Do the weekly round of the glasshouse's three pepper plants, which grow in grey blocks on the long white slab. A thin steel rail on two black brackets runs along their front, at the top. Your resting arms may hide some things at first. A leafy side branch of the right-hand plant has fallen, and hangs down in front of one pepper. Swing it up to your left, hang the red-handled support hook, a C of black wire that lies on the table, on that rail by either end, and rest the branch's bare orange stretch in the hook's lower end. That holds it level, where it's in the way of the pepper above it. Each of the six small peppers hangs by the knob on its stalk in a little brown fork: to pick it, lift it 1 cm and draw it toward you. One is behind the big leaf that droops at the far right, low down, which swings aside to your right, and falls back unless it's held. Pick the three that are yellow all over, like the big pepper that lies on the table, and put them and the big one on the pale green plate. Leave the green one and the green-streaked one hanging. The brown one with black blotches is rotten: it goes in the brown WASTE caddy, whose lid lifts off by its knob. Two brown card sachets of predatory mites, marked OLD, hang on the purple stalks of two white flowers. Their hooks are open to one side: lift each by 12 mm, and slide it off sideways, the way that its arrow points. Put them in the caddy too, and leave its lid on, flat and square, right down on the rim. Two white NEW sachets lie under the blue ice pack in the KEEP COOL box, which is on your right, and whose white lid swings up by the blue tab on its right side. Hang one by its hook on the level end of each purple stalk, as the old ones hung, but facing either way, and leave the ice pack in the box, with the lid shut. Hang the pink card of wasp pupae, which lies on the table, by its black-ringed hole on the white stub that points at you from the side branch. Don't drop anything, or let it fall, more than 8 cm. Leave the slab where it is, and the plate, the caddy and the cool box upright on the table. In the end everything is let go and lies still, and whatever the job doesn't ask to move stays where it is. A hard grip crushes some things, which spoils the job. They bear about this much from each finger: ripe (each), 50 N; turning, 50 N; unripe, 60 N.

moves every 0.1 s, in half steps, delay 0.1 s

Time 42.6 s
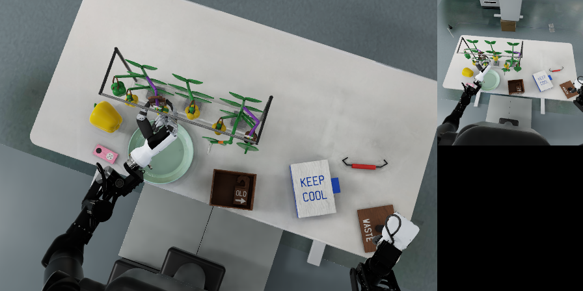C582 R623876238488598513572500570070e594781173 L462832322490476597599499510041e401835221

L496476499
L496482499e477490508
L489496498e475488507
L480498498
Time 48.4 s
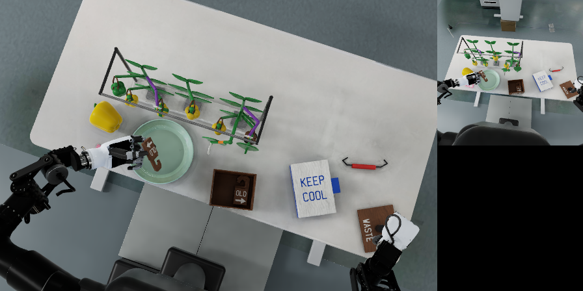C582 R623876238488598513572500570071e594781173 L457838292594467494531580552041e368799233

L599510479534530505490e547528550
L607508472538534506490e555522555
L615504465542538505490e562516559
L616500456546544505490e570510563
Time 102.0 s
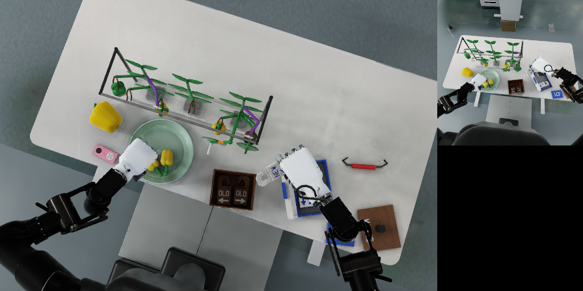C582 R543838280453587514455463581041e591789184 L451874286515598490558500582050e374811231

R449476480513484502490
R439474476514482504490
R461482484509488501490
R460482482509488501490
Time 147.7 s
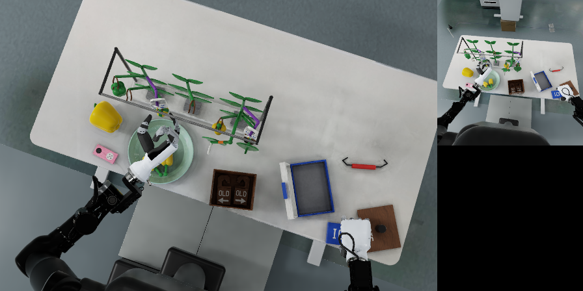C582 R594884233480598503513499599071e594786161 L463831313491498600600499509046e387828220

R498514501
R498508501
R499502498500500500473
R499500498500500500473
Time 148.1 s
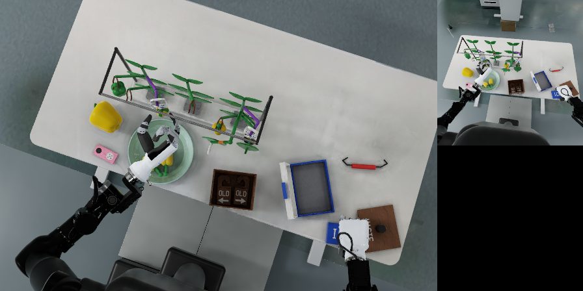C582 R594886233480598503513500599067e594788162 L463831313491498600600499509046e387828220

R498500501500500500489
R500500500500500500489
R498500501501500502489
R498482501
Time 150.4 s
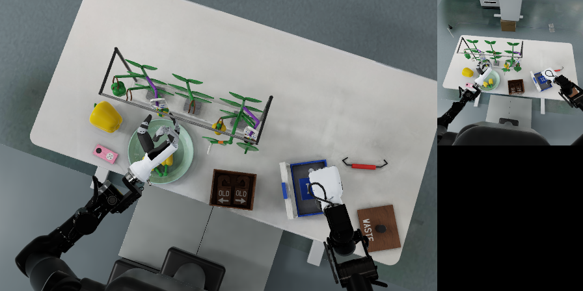C582 R572871268479598497487500599064e590795181 L463831313491498600600499509046e387828220

hold
hold
R498524501
R498548501
R496564495
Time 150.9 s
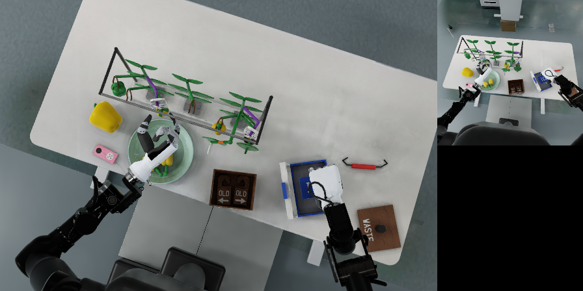C582 R573874269480598498487499599064e590796182 L463831313491498600600499509046e387828220

R495560498
R495538498
R495518498
R497510499
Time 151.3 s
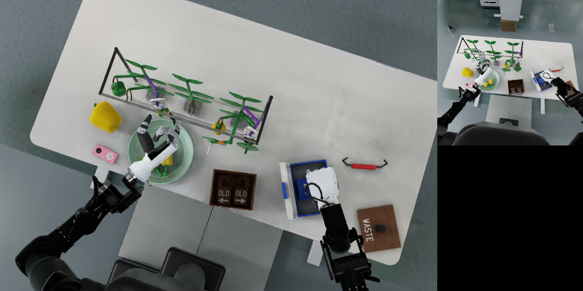C582 R572883268479598497487500599064e588801184 L463831313491498600600499509046e387828220

R499508498500500500514
R499504498500500500514
R500502500500500500509
hold
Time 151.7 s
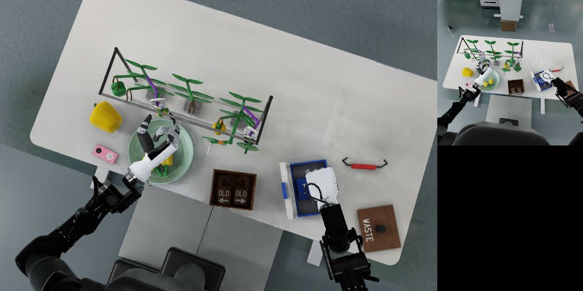C582 R572884268479598497487500599066e587802184 L463831313491498600600499509047e387828220

hold
hold
R499482498
R499462498
R503448503502500499472
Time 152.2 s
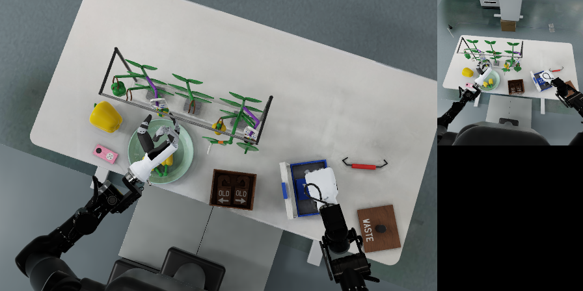C582 R572882268479598497487500599066e588801184 L463831313491498600600499509047e387828220

R505450502502500499472
R505470502500502500489
R505488502
hold
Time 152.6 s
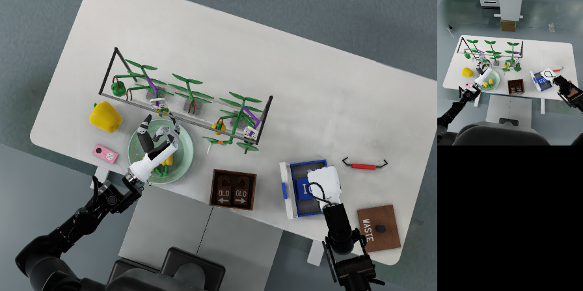C582 R572875268479598497487500599043e590797182 L463831313491498600600499509047e387828220

hold
hold
R492484507503500501500e501494502
R467450522506502504500e503478508
R437410532508504510500e505458515
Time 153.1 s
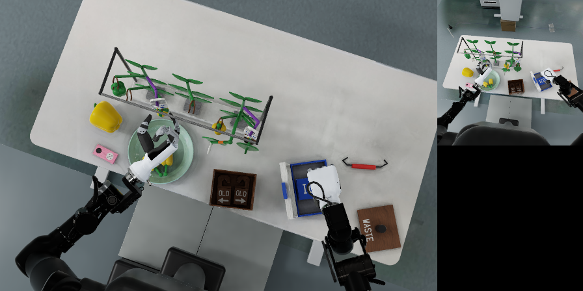C582 R570872269478598498488499599043e590795183 L463831313491498600600499509047e387828220

R415378529508502510500e505442520
R406370511504500507500e504432518
R406380486501496504500e500430513
R421402466497494499500e500434506
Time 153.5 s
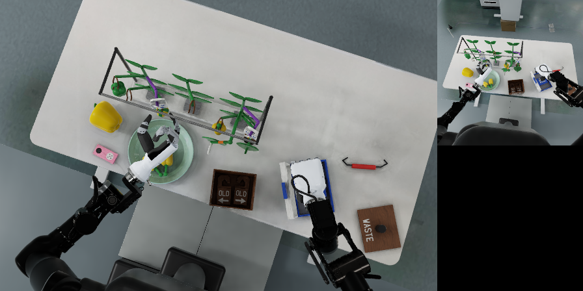C582 R553850271471596500491497600043e590785186 L463831313491498600600499509047e387828220

R442428461496492495500e499448503
R467458471498494494500e498466501
R490484489e500486500
R499496498
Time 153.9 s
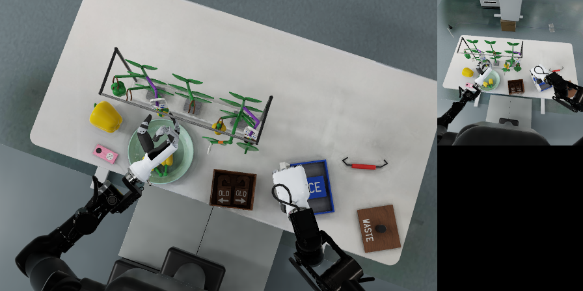C582 R542838265473596497487500599043e590775187 L463831313491498600600499509047e387828220

hold
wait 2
R502520499500500500493
R502540499500500500493
R499552496498500501490
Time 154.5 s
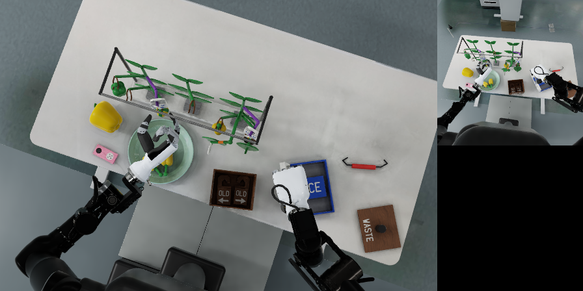C582 R543840265473596498487499599040e590776187 L463831313491498600600499509047e387828220

R497552499498500501493
R499554498498500501491
R499554498498500501493
R499548496498498501492
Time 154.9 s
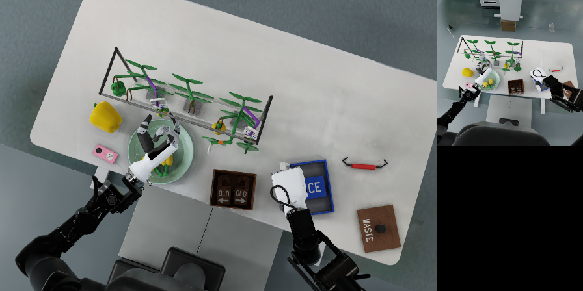C582 R543850265473596498487499599025e590780188 L463831313491498600600499509047e387828220

R499542496498498501495
R524516502
R548494505
R569484510501502496500
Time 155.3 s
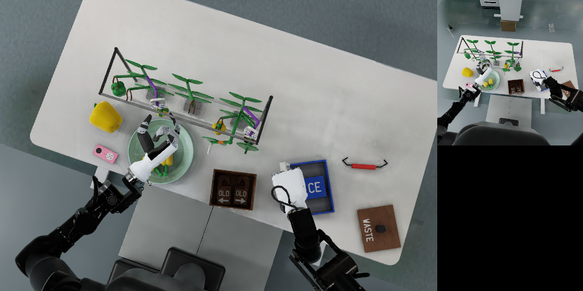C582 R545855265473596496485500599018e590783188 L463831313491498600600499509047e387828220

R575486510502504493500
R573494511502502493500
R573500509
R571508510501502496500
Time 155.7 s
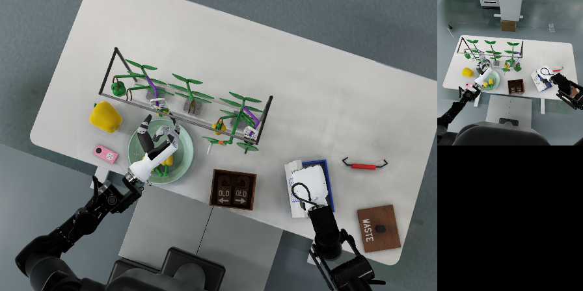C582 R559853267476597497486500599018e591780184 L463831313491498600600499509047e387828220

R571514510500502494500
R564524508
R561530506501502496500
R557540506500502494500
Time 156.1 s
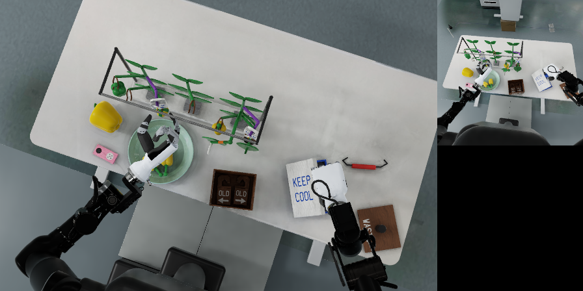C582 R573856269479598498486500599018e592780183 L463831313491498600600499509047e387828220

R550546504
R544552504499500496500
R539558503501500496500
R530560500501500496500
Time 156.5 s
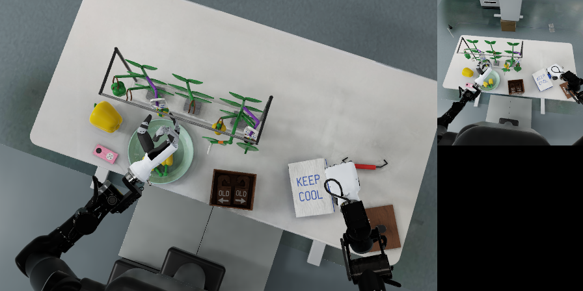C582 R584865270483599499487499599018e591784185 L463831313491498600600499509047e387828220

R523558499
R510540499497498499500
R506532498
R506530500499500498500
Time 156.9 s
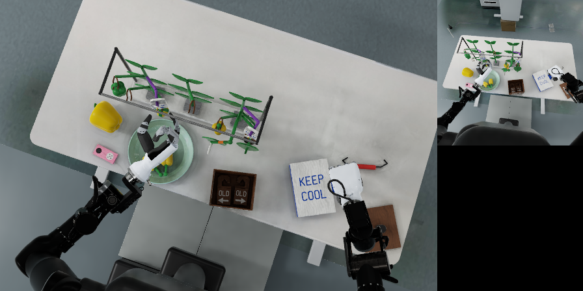C582 R588874271485599499487499599018e589789188 L463831313491498600600499509047e387828220

R504526499
R497518499
R497512499
R499508498
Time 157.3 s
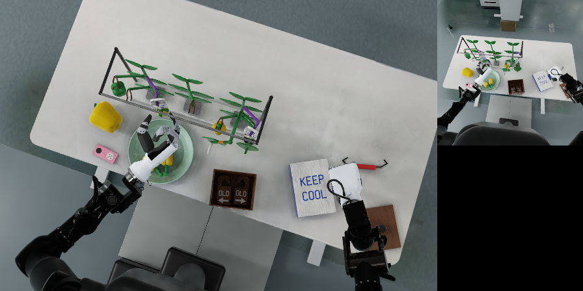C582 R589878271486599499487500599018e589791189 L463831313491498600600499509047e387828220

R500484500499498498522
R500462500499498498522
R503468501502500499511
R503488501
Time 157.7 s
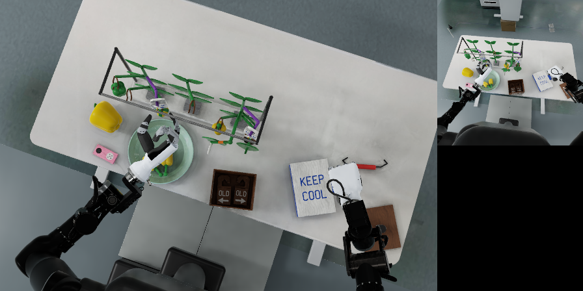C582 R589875271486599498486500599031e589790188 L463831313491498600600499509047e387828220

hold
hold
hold
R506504506499502498500e498504505
R524510521500510494500e490512520
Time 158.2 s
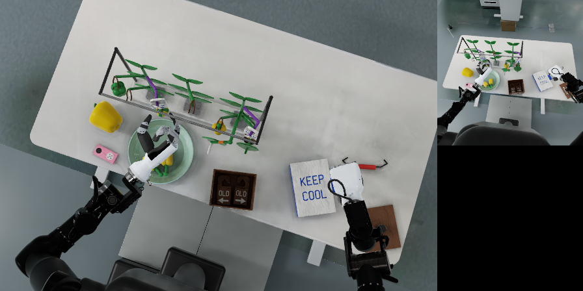C582 R589874271487599499487500599031e589789188 L463831313491498600600499509047e387828220

R543518540500520487500e479522539
R553524550499528484500e467532551
R552524552498530482500e459536559
R543522546498530482500e454536558
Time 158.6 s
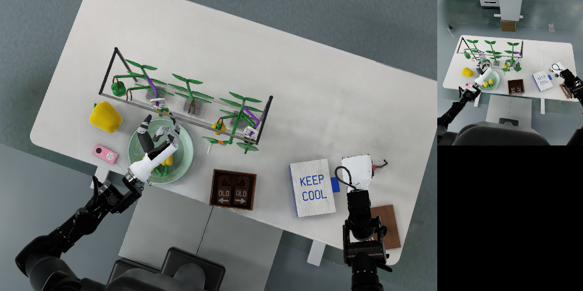C582 R600877279497600500504500600031e585794195 L463831313491498600600499509047e387828220

R534516539499528484500e454532550
R522512526500522487500e459526540
R509508514499514492500e474516524
R500506506e489508510
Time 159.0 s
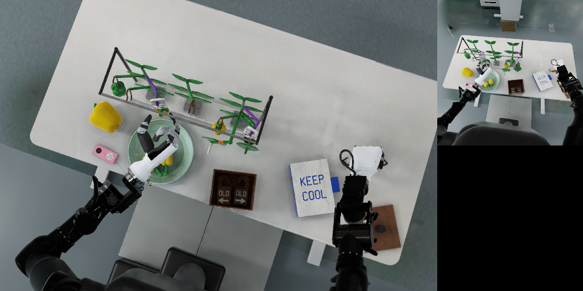C582 R608879285508600499523499597031e577799204 L463831313491498600600499509047e387828220

R499502503
hold
hold
hold
R497526499500498500491
